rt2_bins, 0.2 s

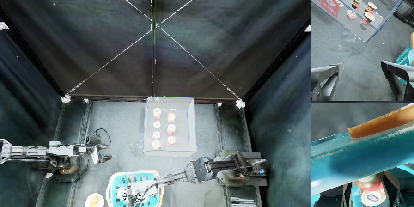R -172 97 27, -15 16 -98, 14 98 14, 30. L 49 215 115, 15 -83 -53, -79 -42 43, 62. Camera -221 -13 1238, 46 0 -89, 3 -100 1

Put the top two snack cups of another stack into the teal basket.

0 128 128 129 128 128 128 53 128 128 128 128 128 128 0
